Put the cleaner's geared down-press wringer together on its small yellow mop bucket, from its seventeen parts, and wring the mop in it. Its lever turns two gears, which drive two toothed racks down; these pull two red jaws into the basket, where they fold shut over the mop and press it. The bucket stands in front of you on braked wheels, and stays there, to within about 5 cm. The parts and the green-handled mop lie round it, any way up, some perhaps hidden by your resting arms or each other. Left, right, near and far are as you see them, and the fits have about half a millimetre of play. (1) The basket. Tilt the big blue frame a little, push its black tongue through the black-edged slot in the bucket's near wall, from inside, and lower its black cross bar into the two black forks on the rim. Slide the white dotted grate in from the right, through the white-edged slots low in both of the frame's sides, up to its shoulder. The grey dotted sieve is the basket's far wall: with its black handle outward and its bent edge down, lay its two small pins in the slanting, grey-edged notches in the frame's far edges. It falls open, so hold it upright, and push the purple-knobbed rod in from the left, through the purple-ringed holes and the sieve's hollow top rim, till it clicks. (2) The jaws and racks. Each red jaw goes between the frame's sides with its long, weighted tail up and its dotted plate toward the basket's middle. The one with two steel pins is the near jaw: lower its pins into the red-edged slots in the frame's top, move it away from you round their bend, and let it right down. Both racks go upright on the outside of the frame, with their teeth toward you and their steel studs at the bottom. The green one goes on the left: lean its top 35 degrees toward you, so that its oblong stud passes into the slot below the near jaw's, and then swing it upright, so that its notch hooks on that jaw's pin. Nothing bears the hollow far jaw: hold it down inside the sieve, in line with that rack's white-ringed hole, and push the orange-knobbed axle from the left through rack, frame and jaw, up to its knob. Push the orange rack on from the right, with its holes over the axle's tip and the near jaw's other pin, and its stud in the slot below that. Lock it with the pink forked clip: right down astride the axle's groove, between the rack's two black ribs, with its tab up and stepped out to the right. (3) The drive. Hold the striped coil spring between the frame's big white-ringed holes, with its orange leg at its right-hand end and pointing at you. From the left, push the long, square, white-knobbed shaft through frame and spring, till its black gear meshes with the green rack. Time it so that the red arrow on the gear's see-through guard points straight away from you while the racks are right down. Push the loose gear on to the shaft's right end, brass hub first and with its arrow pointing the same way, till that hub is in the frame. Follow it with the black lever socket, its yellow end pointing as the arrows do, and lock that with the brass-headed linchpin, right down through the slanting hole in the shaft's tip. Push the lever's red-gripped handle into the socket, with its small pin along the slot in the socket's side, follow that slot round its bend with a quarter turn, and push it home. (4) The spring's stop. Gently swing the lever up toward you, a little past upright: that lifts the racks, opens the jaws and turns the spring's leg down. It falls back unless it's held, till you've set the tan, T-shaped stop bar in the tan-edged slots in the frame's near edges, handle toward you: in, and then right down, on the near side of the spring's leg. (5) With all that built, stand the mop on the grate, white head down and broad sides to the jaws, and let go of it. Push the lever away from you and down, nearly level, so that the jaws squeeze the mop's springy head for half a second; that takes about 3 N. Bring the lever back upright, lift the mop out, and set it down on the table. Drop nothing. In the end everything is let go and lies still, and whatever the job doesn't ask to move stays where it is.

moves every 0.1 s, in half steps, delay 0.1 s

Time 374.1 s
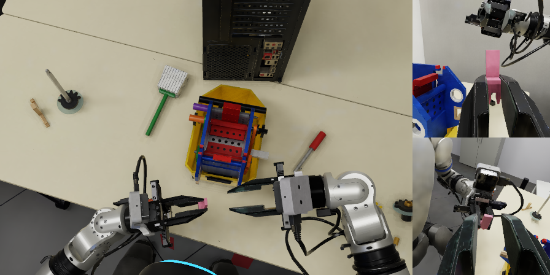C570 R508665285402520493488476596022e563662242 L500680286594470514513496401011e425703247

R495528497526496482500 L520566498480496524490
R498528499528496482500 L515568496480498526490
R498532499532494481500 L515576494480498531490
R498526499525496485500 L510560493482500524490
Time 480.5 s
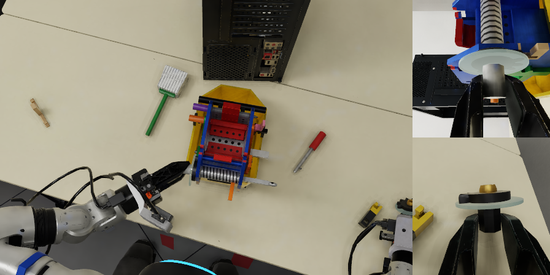C570 R605724290539539583590463475020e564676227 L492691307586499551501600500018e415668271

R494432529555502503490
R497428526554504501490
R497426526555506503490
R497424526555508505490
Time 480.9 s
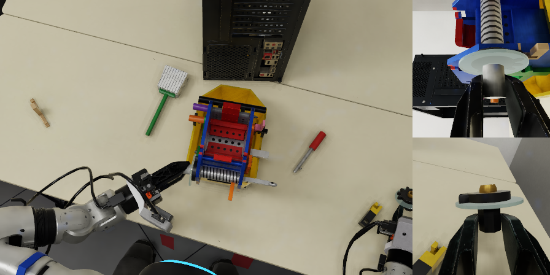C570 R602717294537518591591475468020e563679227 L492691307586499551501600500018e415668271

R481446522529494500490
R466468520504480493490
R452486520486470487490
R442498523480466487490
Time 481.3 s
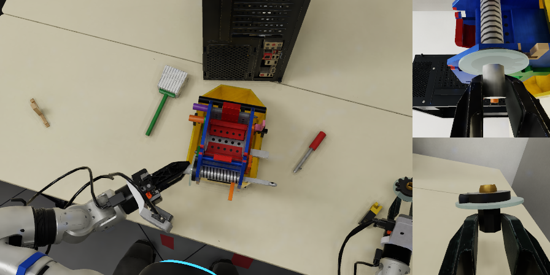C570 R598711298532508595593478470020e563680227 L492691307586499551501600500018e415668271

R441500521479464485490
R441500521480464487490
R441498519481466483490
R440498517482468482490
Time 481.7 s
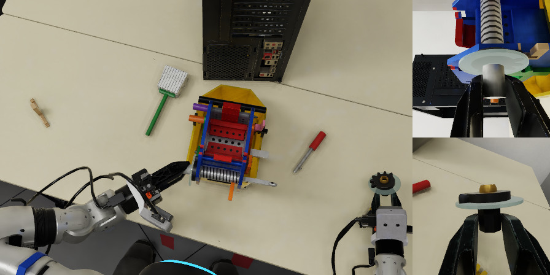C570 R588714301512521597595468496020e564675227 L492691307586499551501600500018e415668271

R435496512483468478490
R432494511486470473490
R429490506489472468490
R426490504493472467490
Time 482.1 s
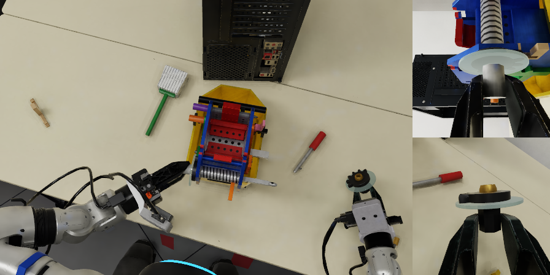C570 R577715302498533594588456518020e565670227 L492691307586499551501600500018e415668271

R425484500498474463490e500474485
R425482499502476462490
R427470498507478460490
R428460504511478459490
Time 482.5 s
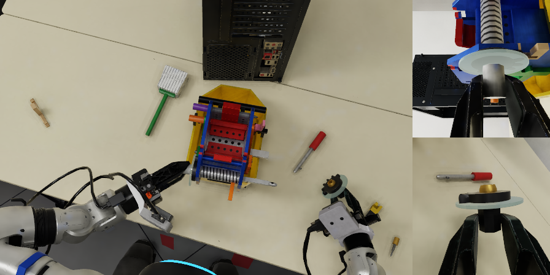C570 R566716300493541591572439534020e565665226 L492691307586499551501600500018e415668271

R431460499514478461490
R432458496514478461490
R438452495518478462490
R440448494519476463490
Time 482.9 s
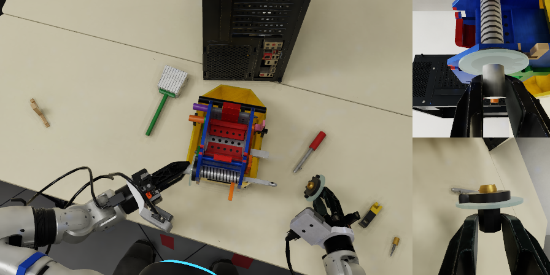C570 R556711298492540591550422538020e565661224 L492691307586499551501600500018e415668271

R450438493524474466490
R459428493526474468490
R461422494529472471490
R459418495530470473490
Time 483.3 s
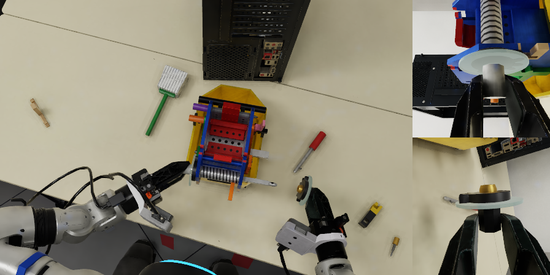C570 R550703296489533594526410535020e564656222 L492691307586499551501600500018e415668271

R459438501524476483490
R457458504517484493490
R462474507510490499490
R466478505509492502490
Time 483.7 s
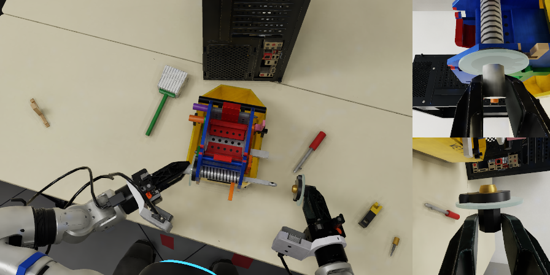C570 R546695296483526595512405528020e563652220 L492691307586499551501600500018e415668271

R469480507509492502490
R468480505506492500490
R471480506506494500490
R476482505507494502490
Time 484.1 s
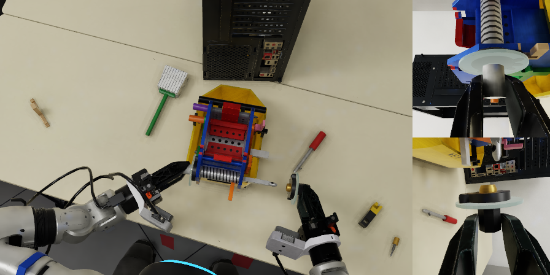C570 R543694296482525595511404527020e563652220 L492691307586499551501600500018e415668271

R482484503507494502490
R482486503505494505490
R484486502505494505490
R484486502505494503490
R484486502505494503490
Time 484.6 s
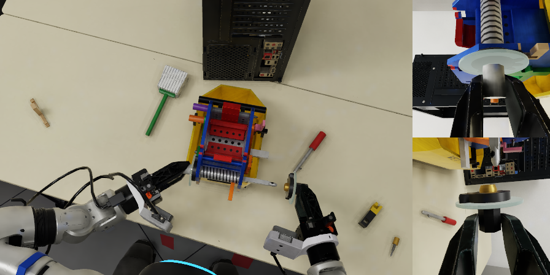C570 R543693296481525595510404527020e563652220 L492691307586499551501600500018e415668271

R488488503505496503490
R492492502
R496496501
hold
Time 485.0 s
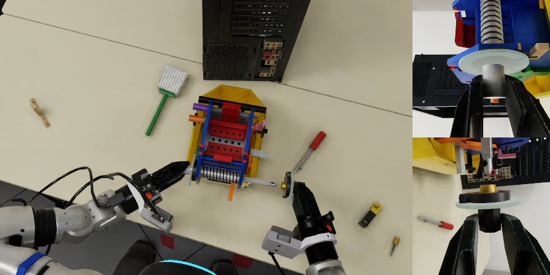C570 R541692297479522595511404525020e563652220 L492691307586499551501600500018e415668271

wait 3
R498498499508504498490
R495498497517506495490
R495500495521510494490
R500502494521512492490
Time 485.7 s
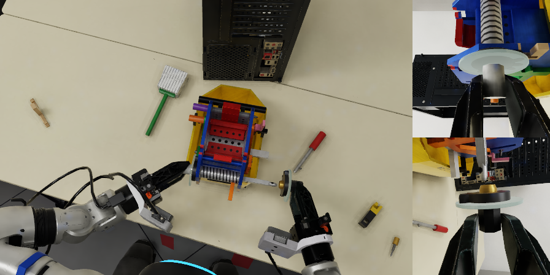C570 R540691297481515597511402518020e564654221 L492691307586499551501600500018e415668271

R503502495513508494490
R503502497505504495490
R501504498
R499506498
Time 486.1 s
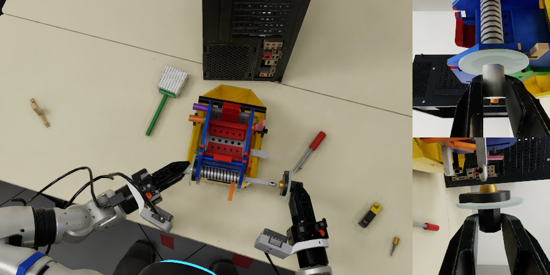C570 R540691296485508599509401509020e564658222 L492691307586499551501600500018e415668271

R499506496
R499506496
R499504498
hold
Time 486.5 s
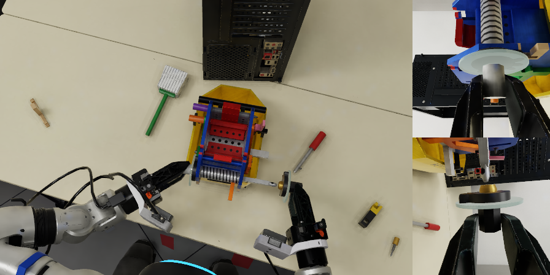C570 R540691296485508599508401510020e564658223 L492691307586499551501600500018e415668271

hold
hold
R502500499
R502502499
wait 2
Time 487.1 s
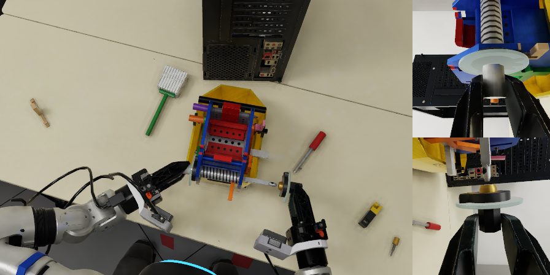C570 R540691296485509599508401510020e564658223 L492691307586499551501600500018e415668271

R498500501
R496500501
R494500502
R490500501
R488498501
